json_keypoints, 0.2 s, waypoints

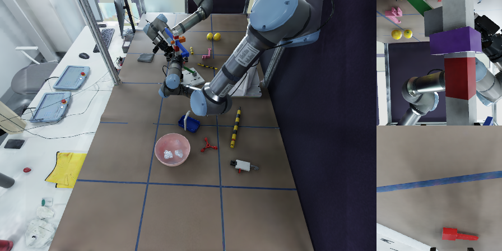R 536 -251 65, -67 20 -72, -22 -97 -7, 41. L 475 -5 286, -5 -100 0, 100 -5 -1, 57. Camera 360 1117 1016, 3 -58 -82, -100 -4 -2
{"right": {"points": [616.2, -275.0, 151.0, 542.8, -221.5, 66.9, 529.5, -280.4, 62.8]}, "left": {"points": [481.0, 115.1, 286.4, 513.5, -6.6, 286.0, 436.5, -2.8, 286.4]}}

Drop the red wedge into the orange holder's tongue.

{"right": {"points": [615.8, -279.5, 152.5, 543.3, -225.6, 67.8, 525.4, -283.9, 68.0]}, "left": {"points": [481.1, 115.3, 286.3, 513.7, -6.5, 285.9, 436.5, -2.6, 286.4]}}
